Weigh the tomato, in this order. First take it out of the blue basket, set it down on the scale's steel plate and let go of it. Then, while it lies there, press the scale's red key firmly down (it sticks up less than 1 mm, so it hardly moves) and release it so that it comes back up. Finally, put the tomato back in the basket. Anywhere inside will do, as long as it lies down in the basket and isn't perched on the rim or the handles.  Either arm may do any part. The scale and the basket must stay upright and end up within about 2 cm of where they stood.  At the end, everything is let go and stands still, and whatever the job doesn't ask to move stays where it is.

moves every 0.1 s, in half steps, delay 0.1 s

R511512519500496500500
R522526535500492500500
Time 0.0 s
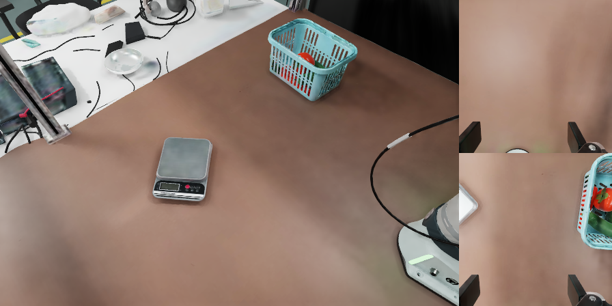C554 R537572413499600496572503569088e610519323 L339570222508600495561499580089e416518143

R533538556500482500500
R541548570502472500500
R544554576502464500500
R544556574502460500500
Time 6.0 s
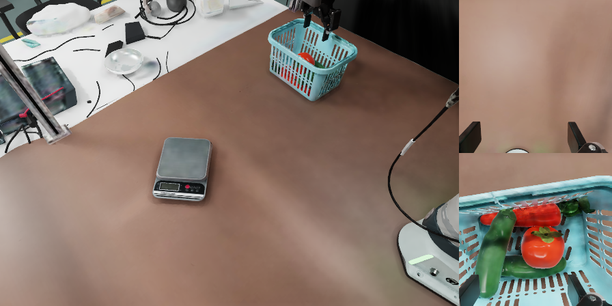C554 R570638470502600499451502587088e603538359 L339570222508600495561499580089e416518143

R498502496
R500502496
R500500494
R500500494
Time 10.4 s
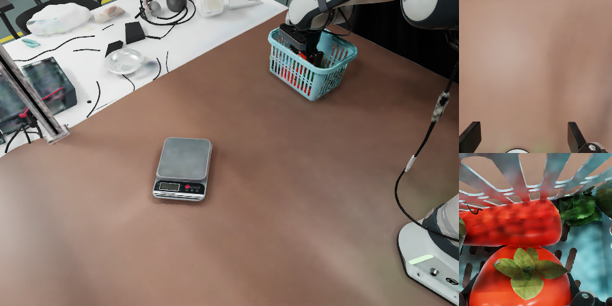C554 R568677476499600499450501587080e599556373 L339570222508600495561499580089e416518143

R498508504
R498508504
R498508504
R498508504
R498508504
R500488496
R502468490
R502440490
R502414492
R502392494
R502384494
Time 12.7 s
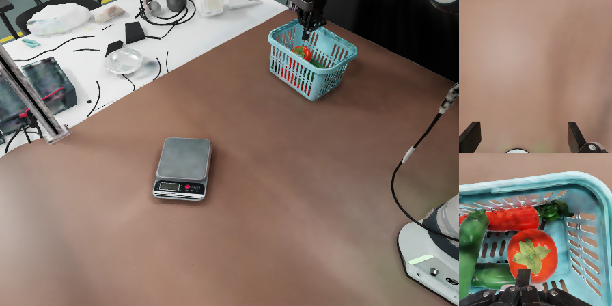C554 R565646479497600500449498586001e602546367 L339570222508600495561499580089e416518143

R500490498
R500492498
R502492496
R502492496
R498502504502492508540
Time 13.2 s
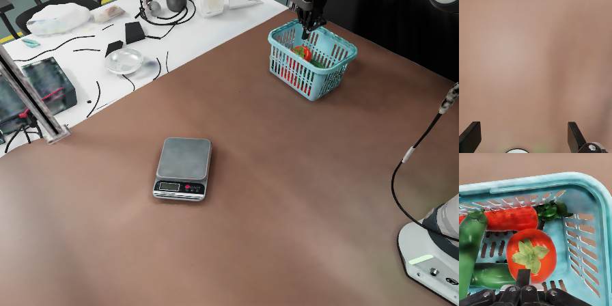C554 R565646479497600500449498586000e602546367 L339570222508600495561499580089e416518143

R491512512503484516540
R493522512503480522540
R500530506503482520540
R504528500503486516540
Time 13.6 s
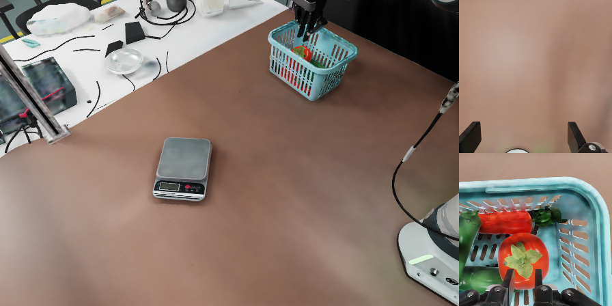C554 R564647481489599501444493582028e604547368 L339570222508600495561499580089e416518143

R502524494502490510540
R499518488500494504540
R497516486500496502536
R495514486500498500526
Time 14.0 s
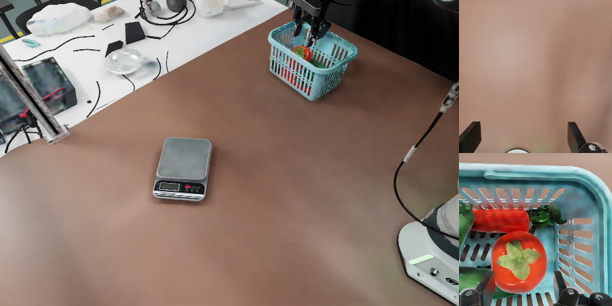C554 R564652482483599501441489580067e606548370 L339570222508600495561499580089e416518143

R497516486500500500517
R501512486500500500507
R503506488
R503502488
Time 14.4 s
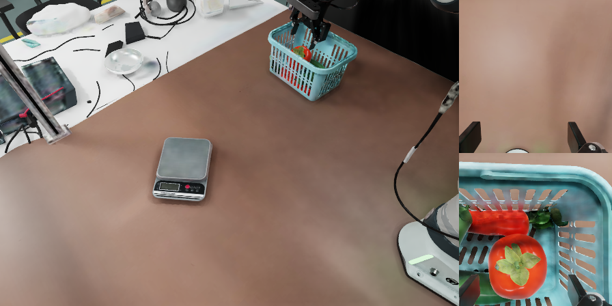C554 R564654482483598501440489580088e606549371 L339570222508600495561499580089e416518143

R503498488
R503498486
R503498486
R503498486
R503496488
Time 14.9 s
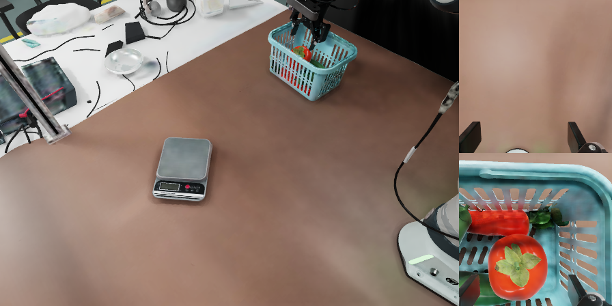C554 R564655482483598501441488580088e606549371 L339570222508600495561499580089e416518143

R503494488
R503494488
R503494488
R503494488
R503492488
R503492488
R503492488
R503492488
R503492488
R502492490
R502492492
R500494494
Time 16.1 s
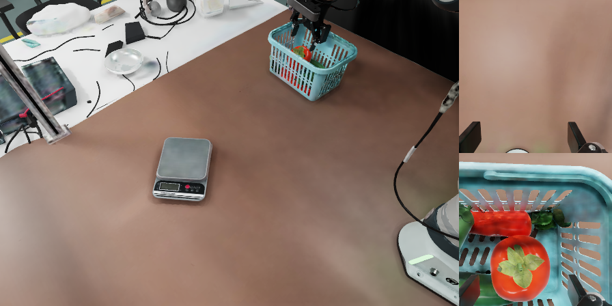C554 R564655481483598501440489580088e606549370 L339570222508600495561499580089e416518143

R500498496
hold
hold
hold
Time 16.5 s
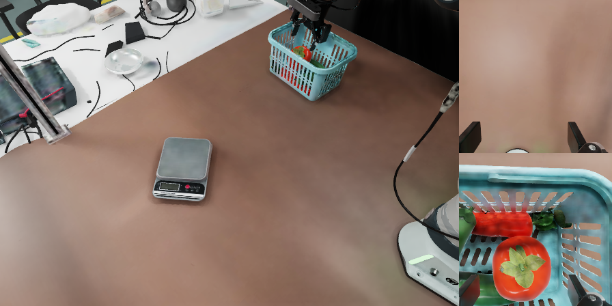C554 R564654481483598501440489579088e606548370 L339570222508600495561499580089e416518143

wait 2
R504518502
R508540506500498500500
R510562508
R509576512500496500500
R505566514
R499562514
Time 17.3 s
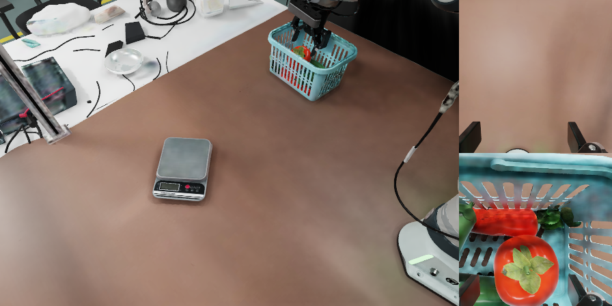C554 R565660480483599501439489579088e606550371 L339570222508600495561499580089e416518143

R495554514
R493540514
R491538514
R491534516
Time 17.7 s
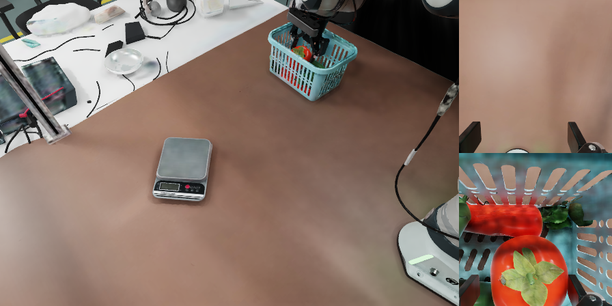C554 R565667480483599501439489578088e606552373 L339570222508600495561499580089e416518143

R491532516
R493532514
R493534512
R493532512
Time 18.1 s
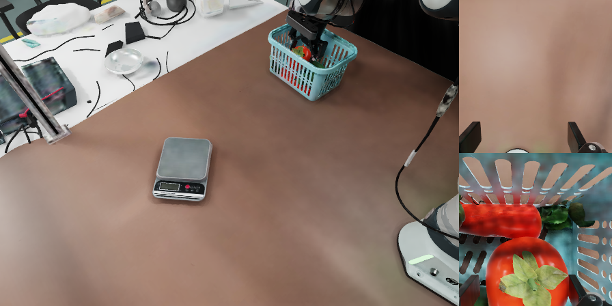C554 R565669481483599502439488578088e605554374 L339570222508600495561499580089e416518143

R493530512
R493528514
R493526514
R493524514
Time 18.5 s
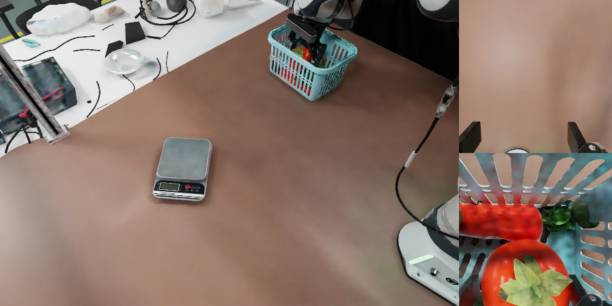C554 R565672480483599501439488578088e605555374 L339570222508600495561499580089e416518143

R495522514500500500460
R495520514498500500460
R495518514498500500460
R495520512498500500460
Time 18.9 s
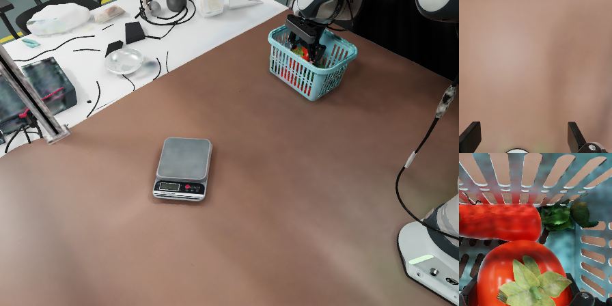C554 R564672481483598502439488578080e605555375 L339570222508600495561499580089e416518143

R495520512498500500460
R495520512498500500460
R495520512
R495520512
R495518512
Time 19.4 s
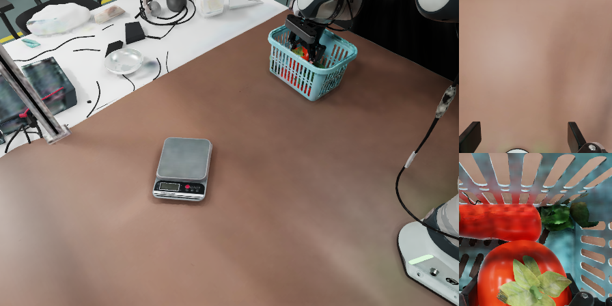C554 R564672481483598502439488578080e605555375 L339570222508600495561499580089e416518143

R498518510
R498518508
R498518506
R498516504
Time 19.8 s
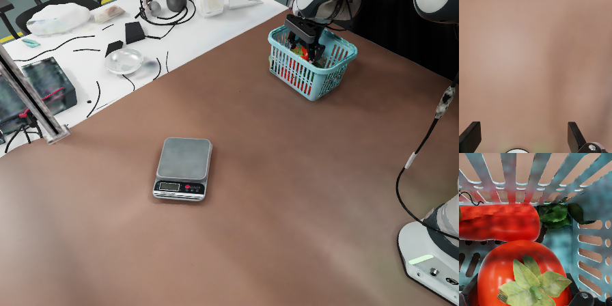C554 R564673482483598502439488578080e605556375 L339570222508600495561499580089e416518143

R500516504
R500516504
R500516504
R500516504
R500516504
R504496494
R509478482
R513450481
R515424479
R513402483
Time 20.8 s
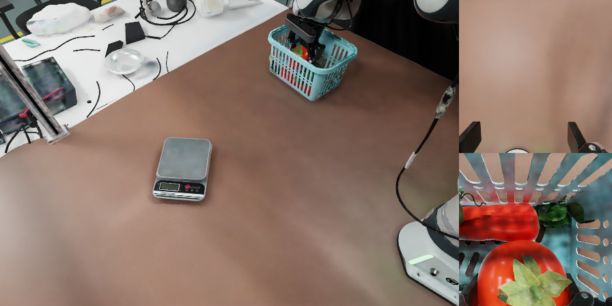C554 R564672482482598502439487578080e605556375 L339570222508600495561499580089e416518143

R511390486
R509388484
R507390486
R507394488
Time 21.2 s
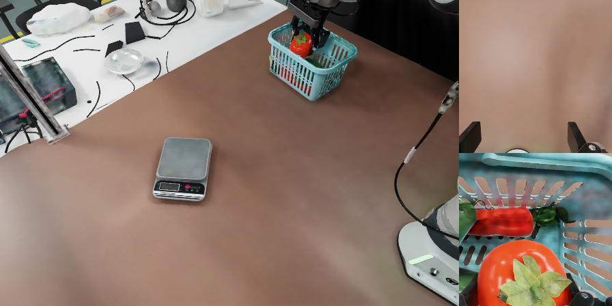C554 R564658482482598502438487578080e607550371 L339570222508600495561499580089e416518143

R506396490
R503398488496500496490
R499398486496498496490
R489402479496496494490
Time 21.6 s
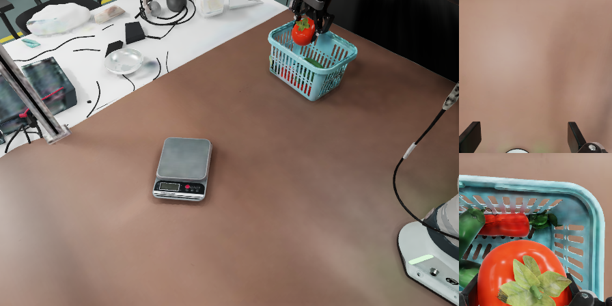C554 R563644481481598502437487577080e607545368 L339570222508600495561499580089e416518143

R479406473496492492490
R470418461498490492490
R462428452498490490490
R459446440498490490490
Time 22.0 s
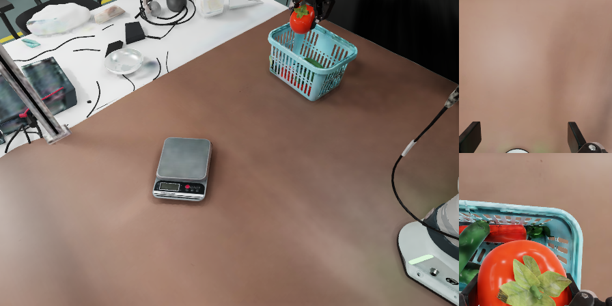C554 R558632478481598500434487574080e607542364 L339570222508600495561499580089e416518143

R457458430499490488490
R460474424499490488490
R462484416499490488490
R464490414499490488490
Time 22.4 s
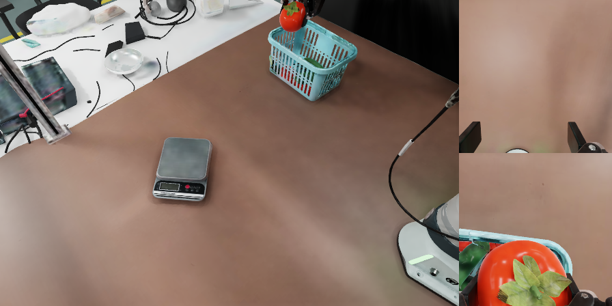C554 R550627472482598499429487569080e605539361 L339570222508600495561499580089e416518143

R466492414501492488490
R466492416503492488490
R466492420502492490490
R464494424504492490490
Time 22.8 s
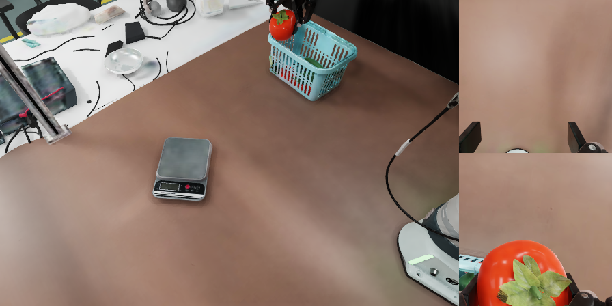C554 R539627459485599496423491563080e603535356 L339570222508600495561499580089e416518143

R463496426506492490490
R463498428506492490490
R463498428506492490490
R463498428506492492490
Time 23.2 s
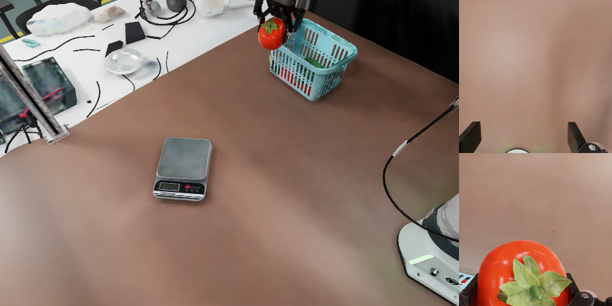C554 R530628449487599494418492557080e601533352 L339570222508600495561499580089e416518143

R463496430506492492490
R463496430506492492490
R463498432508492492490
R463498434508492492490
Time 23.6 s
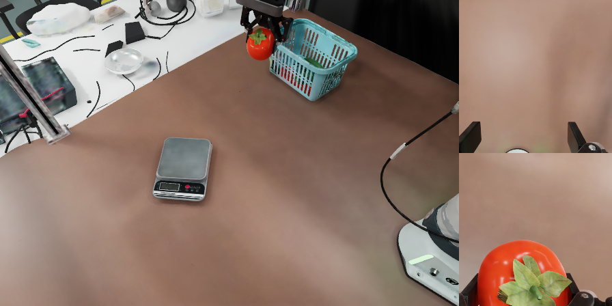C554 R521629438488599493414493551080e599531348 L339570222508600495561499580089e416518143

R463500434508492492490
R463498434508492492490
R463498436508492492490
R461498436508492492490
